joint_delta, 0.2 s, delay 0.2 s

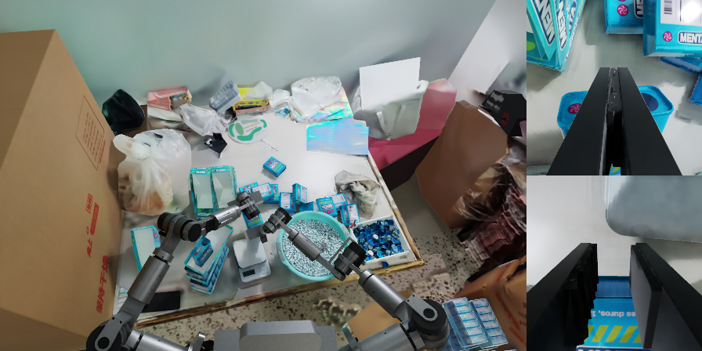R joints 165 -105 -108 -31 16 72 -155, 510 29 59, 38 14 -92, -36 93 0, 21. L joints -16 94 54 -45 -134 40 -79, 610 73 121, 40 -4 -92, 31 -94 17, 0. Camera -106 41 1398, 57 -3 -82, -3 -100 1

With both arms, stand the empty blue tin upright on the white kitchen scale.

R492496499467497537512498 L488494465496499549507500
